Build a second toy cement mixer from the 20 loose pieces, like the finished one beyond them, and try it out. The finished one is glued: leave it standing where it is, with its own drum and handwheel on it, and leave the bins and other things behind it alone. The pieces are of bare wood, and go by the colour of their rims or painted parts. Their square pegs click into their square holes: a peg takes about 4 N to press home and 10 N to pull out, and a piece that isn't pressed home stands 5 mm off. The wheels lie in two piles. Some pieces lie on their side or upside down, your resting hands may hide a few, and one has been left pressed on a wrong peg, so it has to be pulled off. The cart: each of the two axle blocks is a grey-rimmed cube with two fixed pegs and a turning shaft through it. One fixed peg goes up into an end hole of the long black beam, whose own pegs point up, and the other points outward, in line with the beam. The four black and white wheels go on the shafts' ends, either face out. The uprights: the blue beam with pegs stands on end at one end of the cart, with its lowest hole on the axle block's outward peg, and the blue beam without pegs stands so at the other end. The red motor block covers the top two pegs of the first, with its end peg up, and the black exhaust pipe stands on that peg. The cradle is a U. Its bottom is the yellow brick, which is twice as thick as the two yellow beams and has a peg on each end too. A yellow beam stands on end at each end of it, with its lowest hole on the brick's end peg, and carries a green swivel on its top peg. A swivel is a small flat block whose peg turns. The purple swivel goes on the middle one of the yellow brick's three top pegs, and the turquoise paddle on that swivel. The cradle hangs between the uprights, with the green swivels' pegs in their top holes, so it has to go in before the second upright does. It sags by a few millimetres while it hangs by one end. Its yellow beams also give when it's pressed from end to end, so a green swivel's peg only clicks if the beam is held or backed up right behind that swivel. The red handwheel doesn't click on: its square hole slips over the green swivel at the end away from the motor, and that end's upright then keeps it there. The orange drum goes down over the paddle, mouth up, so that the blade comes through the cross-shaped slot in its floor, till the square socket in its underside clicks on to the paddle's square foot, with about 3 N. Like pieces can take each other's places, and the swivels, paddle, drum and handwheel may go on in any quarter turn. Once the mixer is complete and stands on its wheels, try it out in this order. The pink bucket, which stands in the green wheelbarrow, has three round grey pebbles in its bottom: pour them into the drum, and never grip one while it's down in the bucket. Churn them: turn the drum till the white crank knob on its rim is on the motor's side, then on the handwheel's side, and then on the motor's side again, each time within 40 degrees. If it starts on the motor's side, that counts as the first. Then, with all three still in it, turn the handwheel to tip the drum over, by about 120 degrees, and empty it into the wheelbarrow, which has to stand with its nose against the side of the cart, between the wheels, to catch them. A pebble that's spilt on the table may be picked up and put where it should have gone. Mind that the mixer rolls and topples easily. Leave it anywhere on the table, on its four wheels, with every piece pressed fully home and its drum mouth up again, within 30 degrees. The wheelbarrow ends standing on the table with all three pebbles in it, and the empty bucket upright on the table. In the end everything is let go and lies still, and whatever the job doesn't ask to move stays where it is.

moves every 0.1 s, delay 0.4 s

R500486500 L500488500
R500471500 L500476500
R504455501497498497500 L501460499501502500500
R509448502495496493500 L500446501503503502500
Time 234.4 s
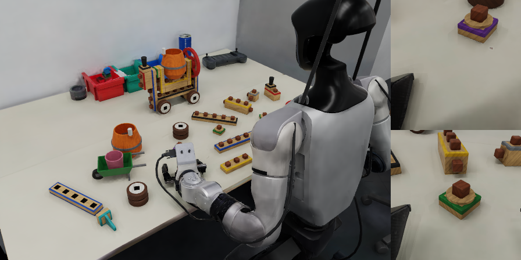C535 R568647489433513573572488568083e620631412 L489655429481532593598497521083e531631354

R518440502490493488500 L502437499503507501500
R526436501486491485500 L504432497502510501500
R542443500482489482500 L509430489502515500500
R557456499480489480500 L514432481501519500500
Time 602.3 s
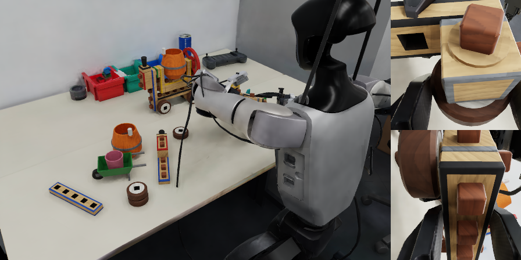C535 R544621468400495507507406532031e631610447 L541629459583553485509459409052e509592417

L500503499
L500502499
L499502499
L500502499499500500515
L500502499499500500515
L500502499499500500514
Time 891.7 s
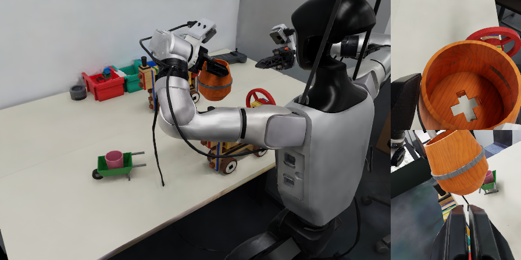C535 R543584457410511459463526589004e627576453 L518585441574553541550497414071e492581379

R508517495513504497532 L505511500
R505516499503503496517 L503504500
R505522506494505493500
R503511504497503497500e499495499
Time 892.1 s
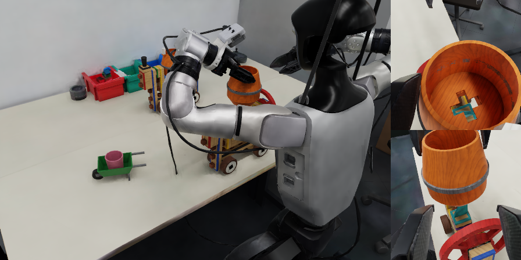C535 R551588450408529473471496596063e635572438 L532589439582553521527496404071e491583386

R502506503e499494498
R502504502e499493498
R502503502e499493498
R501502501e499493498
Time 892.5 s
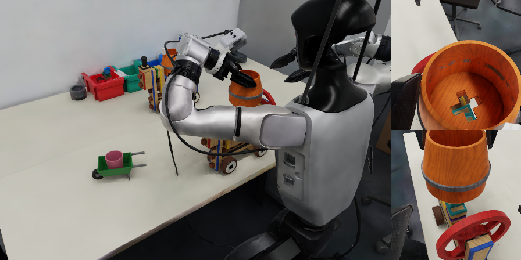C535 R552590449408532475472494596079e637578438 L532590439582553520526496404071e491584386

R501502501e499493498
R501498500
R500495499502500502500
R501497499
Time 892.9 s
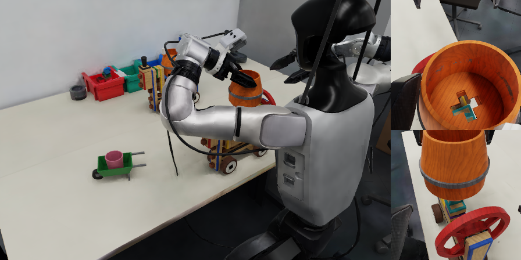C535 R552592450409533476473495596079e637578438 L532591439582553520526496404071e491584386

hold
hold
hold
hold
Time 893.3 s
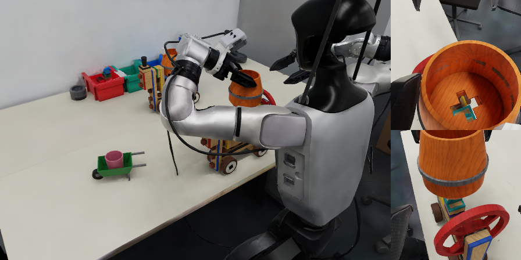C535 R552591450409533476473494596079e637577437 L532590439582553520526496403071e491584386

hold
R500500500 L498504500499500499490
L495508500498501499490
L496513500
L497516500
L499517500
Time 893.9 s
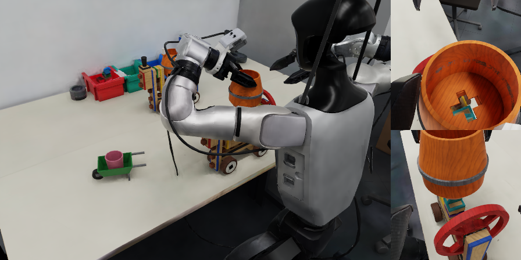C535 R552592450409533476473495596079e637577437 L532591439583552520526496404071e491585386

L500517500
L500517500
L500517499
L500512499
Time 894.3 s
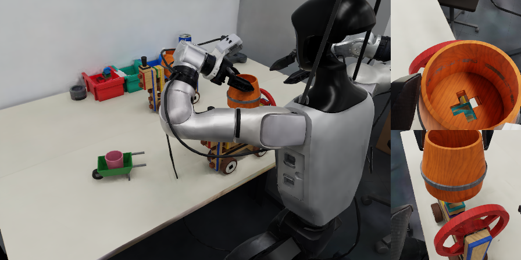C535 R552592450409533476473495596079e637577438 L531595439584551519525494404071e491587385

L500506499
L500502500
hold
hold
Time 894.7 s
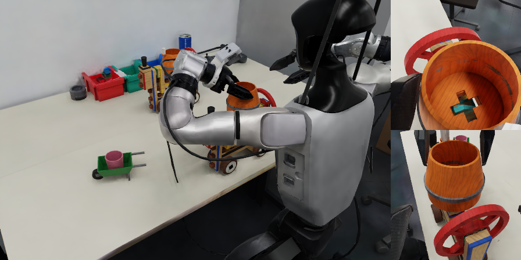C535 R552592450409533476473495596079e637577438 L531600439584551519526494404071e491589384

hold
hold
hold
hold
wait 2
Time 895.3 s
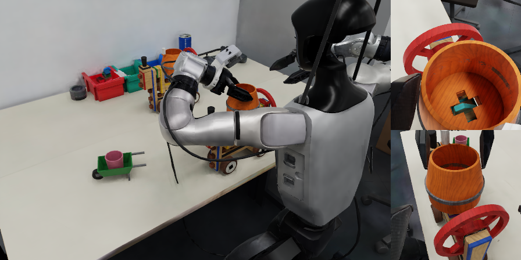C535 R552592450409533476473495596079e637577438 L531601439584551519526494403071e491590384

L500502499
L501503498500500502490
L501506499
L500508499
L499509500
L499510500
L499509500
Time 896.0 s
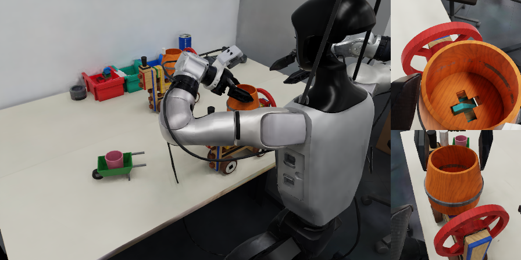C535 R552592450408533476473495596079e637577438 L532601439583553519525495403071e491590384

L500506499
L500502499
hold
hold
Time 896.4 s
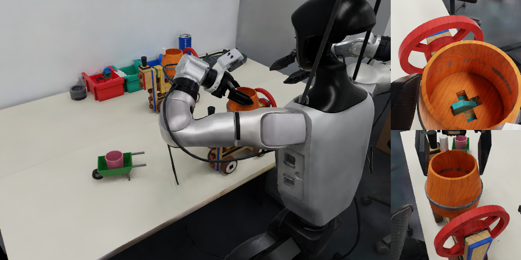C535 R552591450408533476473495596079e637577438 L531604439583553519525495403071e491590383

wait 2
L500504500
L500506499
L500508499499500500490
L500509499
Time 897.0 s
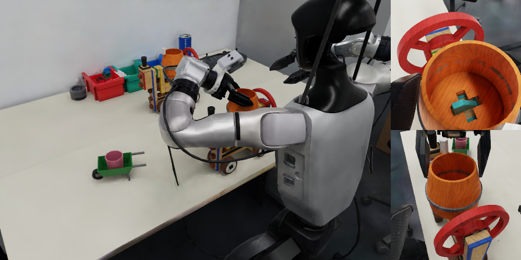C535 R552591450408533476473495596079e637577438 L532604439583553519525495403071e491591383

L500506499
L500504499
L500504499
L500504499
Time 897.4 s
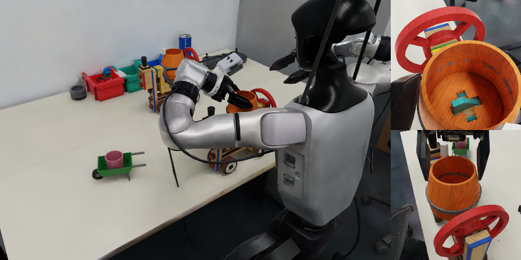C535 R552591450408533476473495596079e637577438 L531606439583553519525495403071e491591383

L500504499
L500504499
L500504499
L500503499
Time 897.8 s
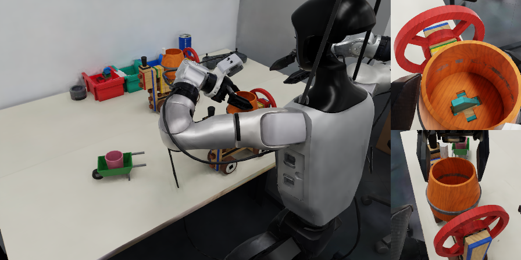C535 R552591450408533476473495596079e637577438 L532606439583553519525496403071e491592382

L500503499
L500501500
L500499500499500500490
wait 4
L500500500500500500514
L500500500500500500512
L500500500500500500511
hold
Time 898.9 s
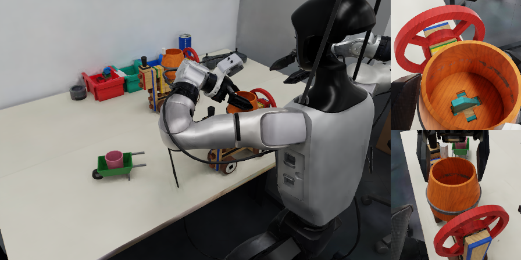C535 R552591450408533476473495596079e637577438 L532606439583553519525495403071e491592383

hold
hold
hold
hold
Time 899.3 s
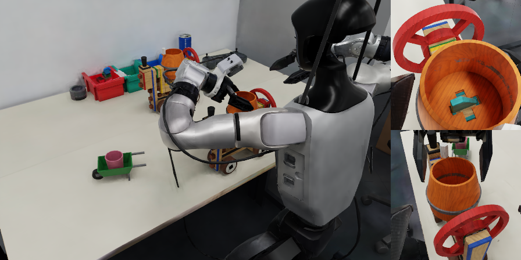C535 R552591450408533476473495596079e637577438 L532606439583553518525495403082e491591382

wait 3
L490493497
L480487495
L464478494501499504500
L455472494502498507500
L448472499504495519500
L446476504506493528500
L445486503504493534500
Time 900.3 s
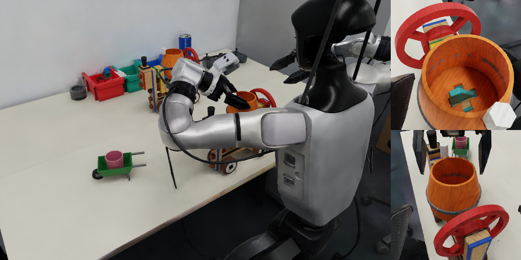C535 R552591450408533476473495596079e637577438 L526603437582554518524495403082e491588381

L445498501499494532500
L449507497496494528500
L453511494495494523500
L456512492495496523500
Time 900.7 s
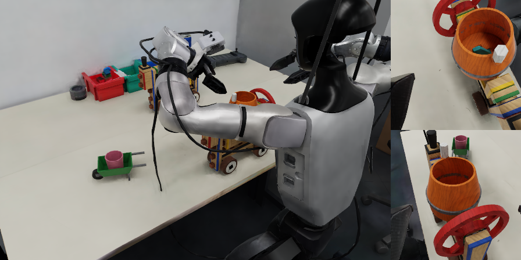C535 R552591450408533476473495596079e637577438 L512591438565571527527511404082e492577380

L457505492496498525500
L450504488494500530500
L442504483492501534500
L438513478490502537500
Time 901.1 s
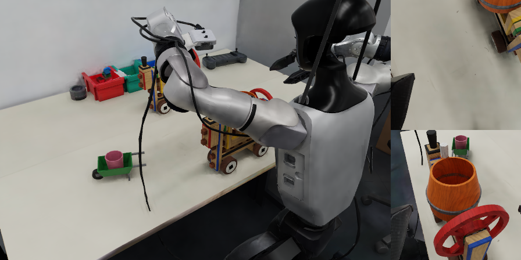C535 R552591450408533476473495596079e637577438 L497590437536588529527520406082e497566379

L438523475488502537500
L447540476487503533491
L454554477486503528491
L462562478487503524487
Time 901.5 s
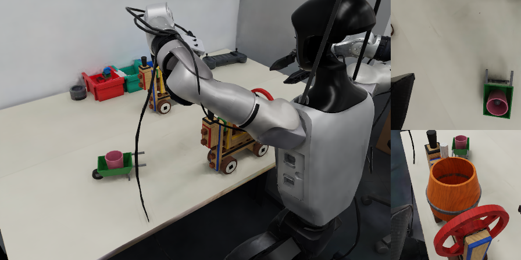C535 R552591450408533476473495596079e637577438 L479591432498598522516522404082e498563378

L465561480488503522492
L470551484490503519491
L474541488492502516495
L483521494496501510500
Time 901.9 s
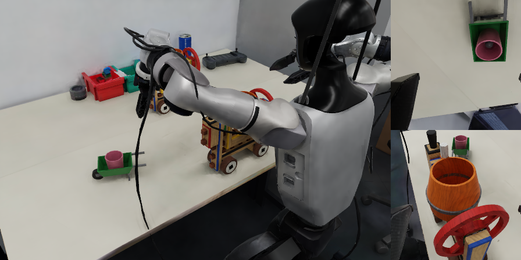C535 R552591450408533476473495596079e637577438 L464608425466594508506511401071e497567376

L491508498499501506500
L495500500
L497500499
L497500498
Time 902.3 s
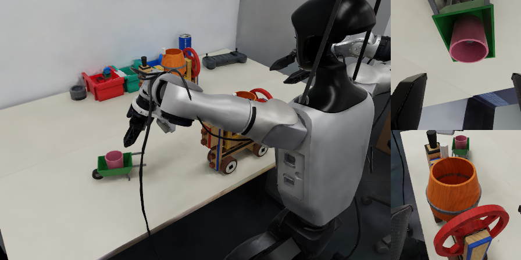C535 R552591450408533476473495596079e637577438 L456624420450587500501500400063e495571375

L497500498
L497500498
L497500498
L497500498
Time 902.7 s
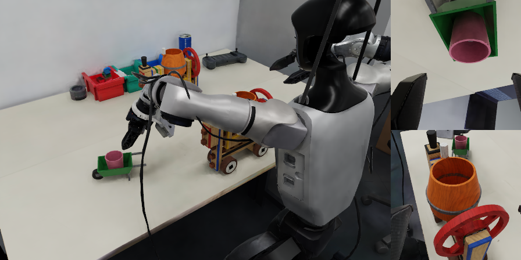C535 R552591450408533476473495596079e637577438 L456624420448586501500501400063e495571376

L497500498
L497500498
L498500498
L498499499
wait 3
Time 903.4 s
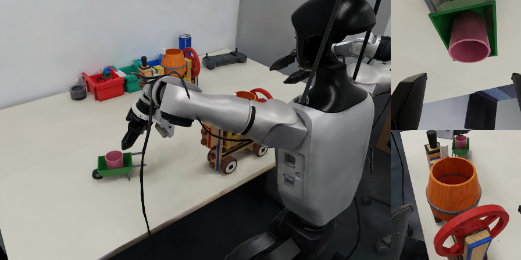C535 R552591450408533476473495596079e637577438 L456624420448585501500501400063e495571376

hold
L492509499
L484517499
L478523499
L476523501
L480521501
L483519501
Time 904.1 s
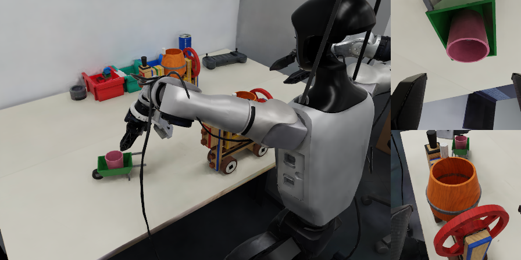C535 R552592450408533476473495596079e637577438 L453627419448586500501501400063e494572377

L487517501
L489516500
L493509500
L496503500
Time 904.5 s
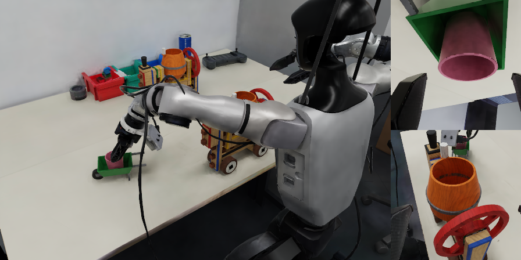C535 R552592450408533476473495596079e637577438 L447635420448585500500500400063e493576381

hold
hold
hold
hold
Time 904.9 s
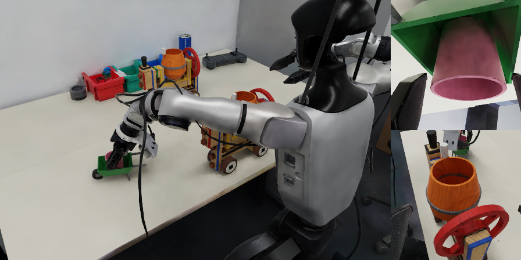C535 R552592450408533476473495596079e637577438 L444640420447585500500500400063e492579384

L500500500500499499460
L500500500500499500460
L500500500500500500460
L500500499500500500460
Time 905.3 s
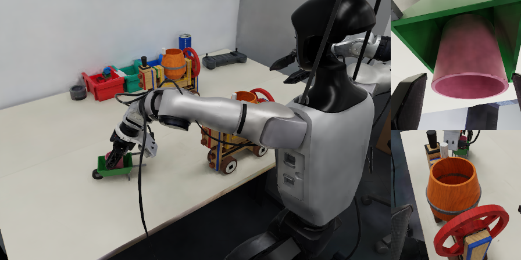C535 R552592450408533476473495596079e637577438 L444640420447585500500501400063e492579384

L500500499500500500460
L500500499499500500460
hold
hold
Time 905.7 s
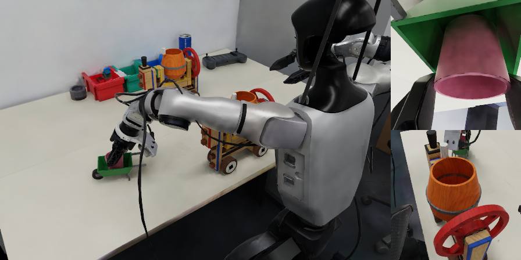C535 R552592450408533476473495596079e637577438 L444640420448585501501501400047e492579385

hold
hold
R497496505504498498500 L500488499
R493493510507495497500 L501475499
R488488519512493496500 L509465501502499497490
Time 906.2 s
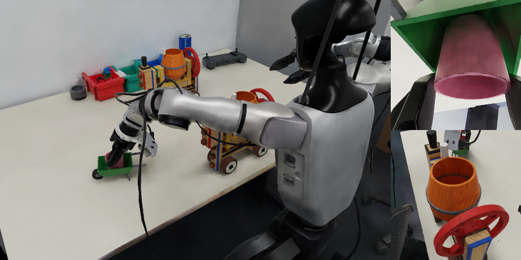C535 R552592450408533476473495596079e637577439 L444640420448585501500501400047e492578384

R485484525515492495500 L519464503503498495490
R482480530519490496500 L537465508505496489490
R480477532522489496500 L551466513507494485490
R481474528522488501500 L561465515509493482490
R483473522521486505500 L564464516509493481490
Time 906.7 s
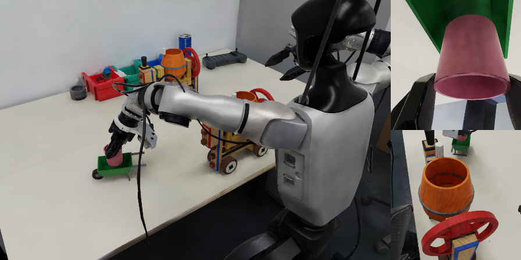C535 R548590453412539473466488593079e633575445 L445631420449586500502501400047e493575382

R487473512519485512500 L565463516509493481490
R488475503517483515500 L565463516509493481490
R494480498515484518500 L565462515510492481490
R497485495515485519500 L565462515510492481490
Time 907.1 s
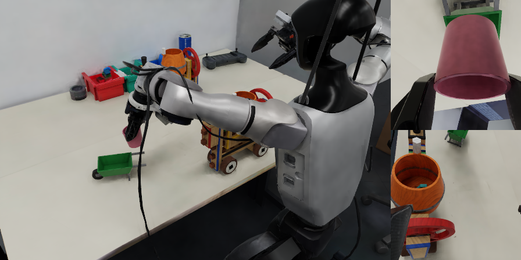C535 R540582462419549469450467580079e622570456 L463617423465594504512508401047e495570376

R503491496513488519500 L565461514509492481490
R505494498512491518500 L565462514509492481490
R507497499510494516500 L565462513508492481490
R508500499509495514500 L564462513508492480490
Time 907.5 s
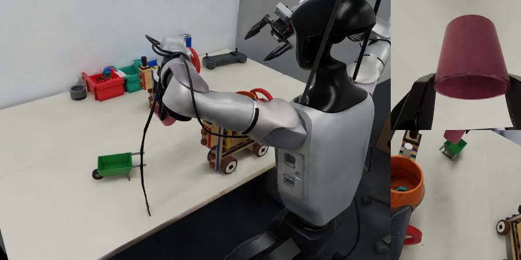C535 R537577461418543461443449564079e619570459 L481605427482598511522514404047e497566374

R510505498509496515500 L563465513508492480490e515478509
R512509497510496516500 L562468513509492480490e516478508
R516516494514497518500 L554484513508493482490
R518521491517498520500 L546499513507495483490
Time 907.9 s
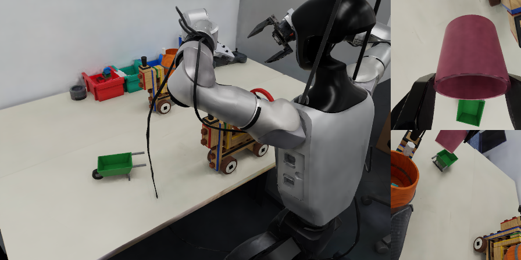C535 R540577461415532458448432552079e622573458 L502592432502598520534519408047e500561376

R520528487519500520468 L541507513508498485490
R521533483521501519468 L539511512508500487490
R521533483520501517467 L533513510508500488490
R519533483519501514483 L527514509507501490490
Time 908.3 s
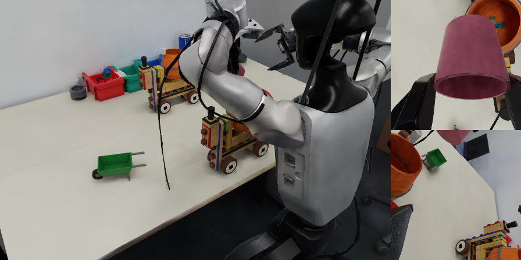C535 R545584460410520460464416541079e626575455 L523583438522592533546520414047e504555379

R516527487515501512483 L520515507507500491490
R513523490513502510490 L517514507507500492490
R508513495508501506494 L511508504505501494490
R504505498504501503500 L506502502503501497490
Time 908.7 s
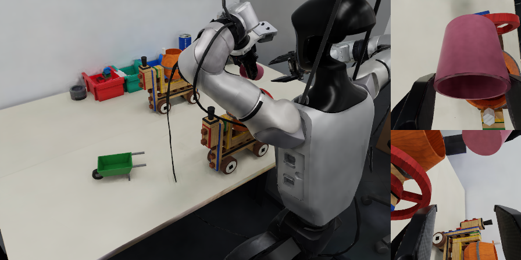C535 R553595456406508467484404521036e629575451 L534588441535585540550520416047e503557382

R501500500 L502498501
hold
hold
hold
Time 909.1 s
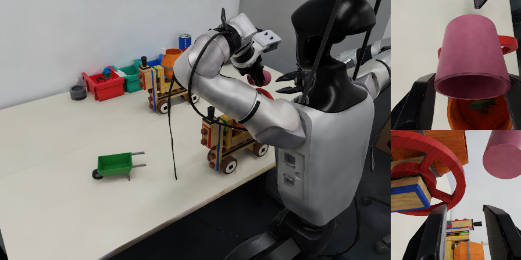C535 R556602453405504468492401511026e631575450 L538592443541580544551520416047e501559382

hold
hold
hold
hold
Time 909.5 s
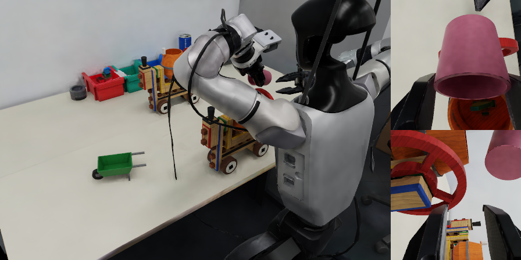C535 R556602453405504469492401510026e631575450 L538592443541579545551521417047e501559382

hold
L498501499504500495490
L497503498508500489490
L497503498511501486490
L501502498512502486490
L502499498511503488490
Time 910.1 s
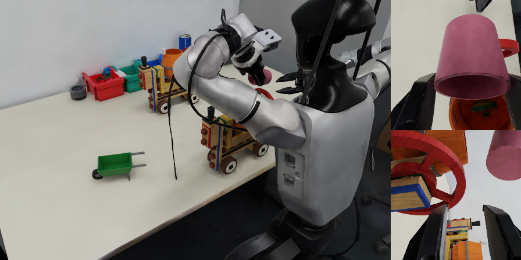C535 R556601453405504469493401510026e631575449 L538592443542579546551521417047e500560381

L501498498510502490490
L501498498509502491490
L500499498509502490490
L501499498509502490490
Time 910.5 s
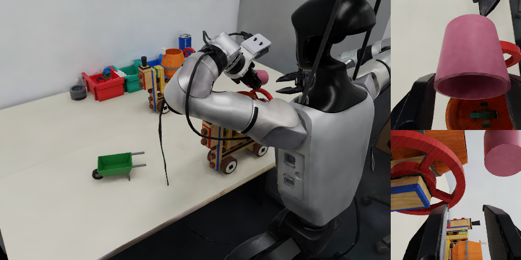C535 R556601453405504469493401511026e631575449 L536594442553565555557521420047e497566374

L501499498509502490490
L501499498509502490490
L500499497509502489490
L500498497510502488490
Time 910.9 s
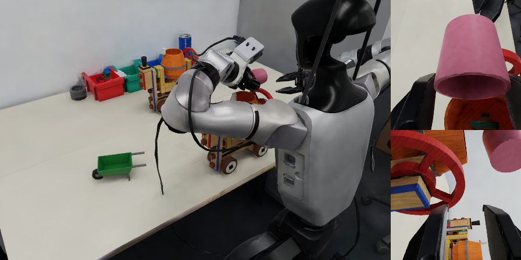C535 R556601453405504469493401511026e631575449 L535594441561551560559522422047e496571368

L500497496511502487490
L500497496511502487490
L499496496511501487490
L500497498508501492490
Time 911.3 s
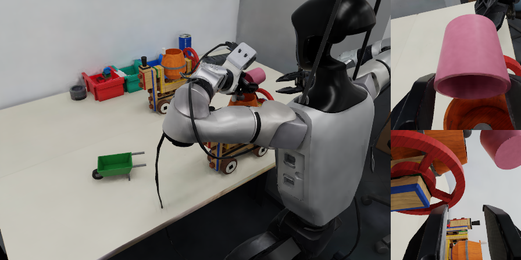C535 R556601453405504469493401511026e631575449 L534594440567537565562521424047e497574364

L501497498504501496490
L503498499
L503500499
L503500499
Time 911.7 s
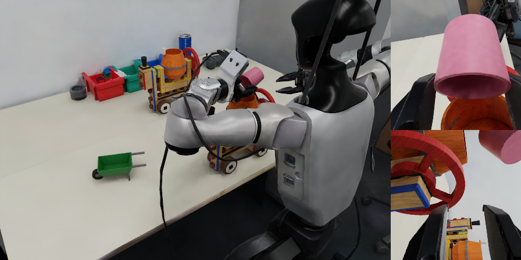C535 R556601453405504469493401511026e631575449 L532595439571517568565520427047e497576362

L503500499
L503500499
L503500499
L503500499
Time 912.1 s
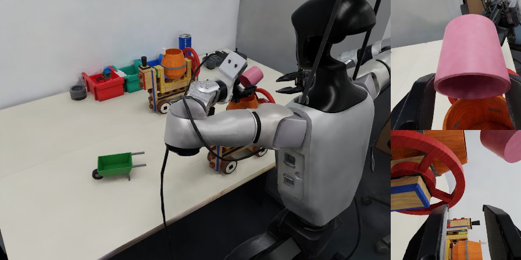C535 R556601453405504469493401511026e631575449 L532594439571516568565521427047e497577362

L502499499
hold
hold
hold
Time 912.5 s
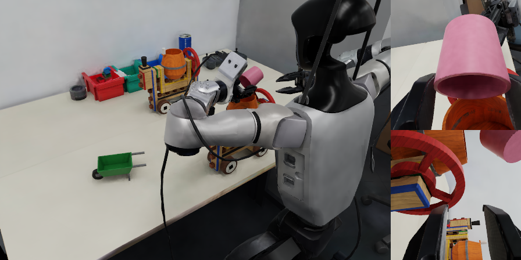C535 R556601453405504469493401511026e631575449 L533594439572516568565521427047e497577362

hold
hold
hold
hold
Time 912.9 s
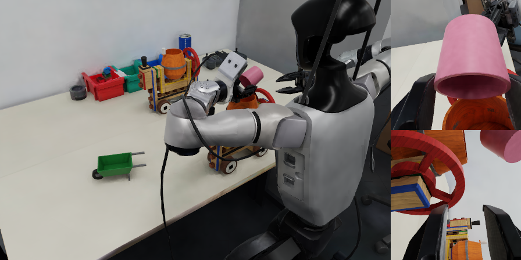C535 R556601453405504469493401511026e631575449 L533594440572516568565521427047e497577363

hold
hold
hold
hold
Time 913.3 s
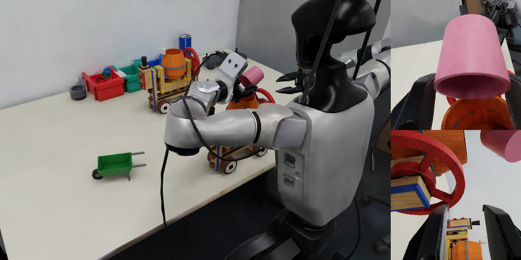C535 R556601453405503469493401511026e631575449 L533594439572516568565521427047e497577363

hold
hold
hold
hold
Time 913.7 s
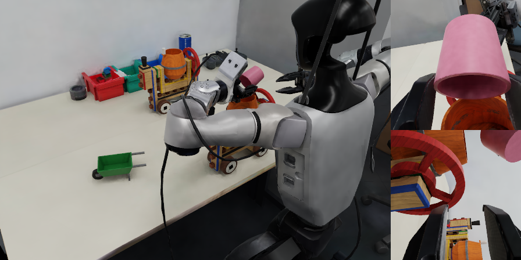C535 R556601453405503469493401511026e631575449 L533594439572516568565521427047e497577363

hold
hold
hold
hold
